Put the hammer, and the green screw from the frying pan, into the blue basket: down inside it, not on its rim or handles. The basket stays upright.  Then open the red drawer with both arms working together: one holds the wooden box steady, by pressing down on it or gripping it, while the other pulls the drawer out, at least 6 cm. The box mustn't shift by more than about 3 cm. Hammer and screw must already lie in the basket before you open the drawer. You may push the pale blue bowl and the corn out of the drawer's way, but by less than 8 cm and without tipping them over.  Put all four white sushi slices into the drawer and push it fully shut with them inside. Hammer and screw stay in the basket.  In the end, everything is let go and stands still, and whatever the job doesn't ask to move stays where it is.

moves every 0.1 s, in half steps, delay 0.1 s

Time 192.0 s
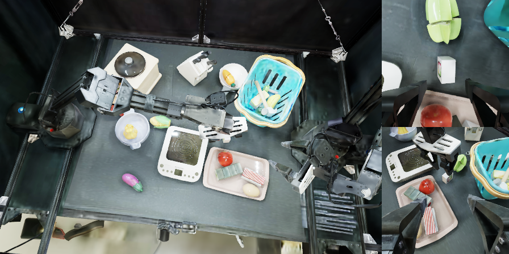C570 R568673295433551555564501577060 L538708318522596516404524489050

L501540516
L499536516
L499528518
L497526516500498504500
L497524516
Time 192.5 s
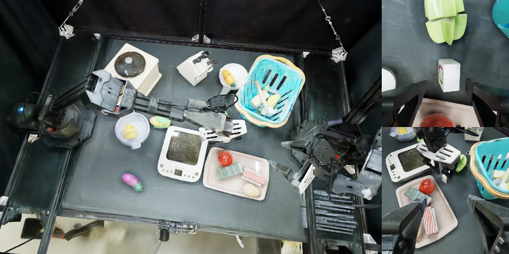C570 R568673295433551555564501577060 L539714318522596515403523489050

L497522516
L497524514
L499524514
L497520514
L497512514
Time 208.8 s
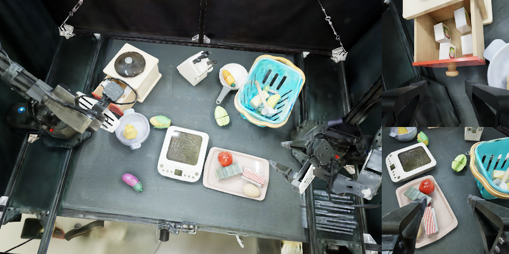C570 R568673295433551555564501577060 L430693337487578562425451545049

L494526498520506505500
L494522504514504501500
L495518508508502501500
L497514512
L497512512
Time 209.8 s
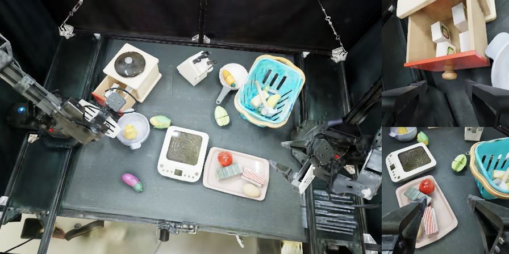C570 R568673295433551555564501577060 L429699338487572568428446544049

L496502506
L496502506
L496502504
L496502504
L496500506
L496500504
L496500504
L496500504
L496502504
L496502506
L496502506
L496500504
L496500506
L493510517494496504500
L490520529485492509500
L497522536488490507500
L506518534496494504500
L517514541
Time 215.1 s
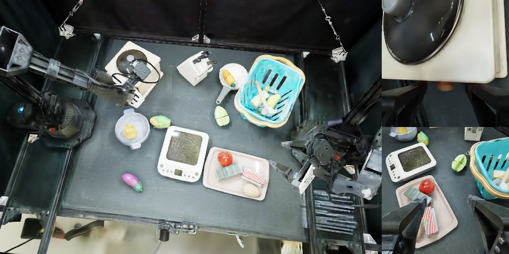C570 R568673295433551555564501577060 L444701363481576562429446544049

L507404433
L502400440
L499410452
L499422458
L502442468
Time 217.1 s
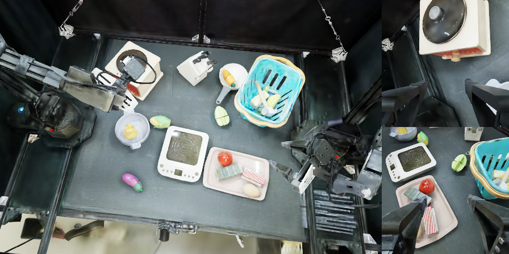C570 R568673295433551555564501577060 L444677349481576562429446544049

hold
hold
hold
hold
hold
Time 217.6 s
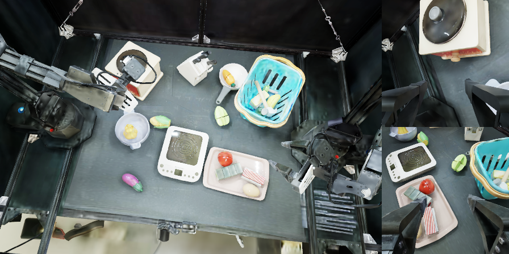C570 R568673295433551555564501577060 L444676349481576562428446544049

hold
hold
hold
hold
hold
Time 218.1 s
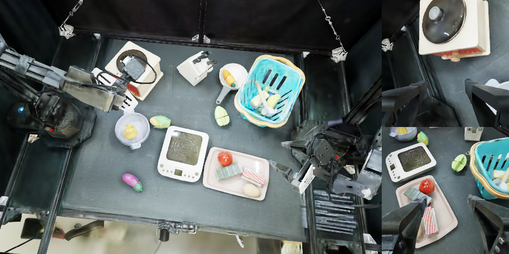C570 R568673295433551555564501577060 L444676349482576562428446544049

done
